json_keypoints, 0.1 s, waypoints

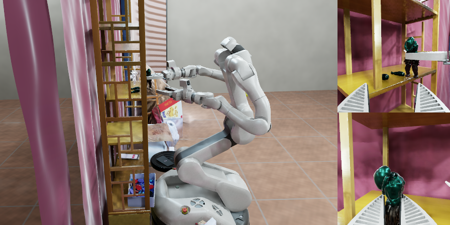R 479 -270 702, 96 29 -4, 29 -96 2, 26. L 394 -99 657, 72 -70 0, -70 -72 0, 81. Camera 539 1724 1172, -10 -93 -34, -99 10 0
{"right": {"points": [364.4, -304.5, 706.5, 472.4, -247.5, 701.3, 485.9, -291.8, 702.0]}, "left": {"points": [307.7, -15.6, 656.9, 358.4, -135.4, 656.7, 428.7, -63.5, 657.1]}}

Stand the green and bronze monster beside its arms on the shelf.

{"right": {"points": [405.5, -300.4, 708.2, 518.3, -258.6, 702.4, 523.7, -277.9, 702.6]}, "left": {"points": [306.8, -15.6, 655.8, 357.0, -135.9, 656.2, 428.3, -63.0, 656.6]}}
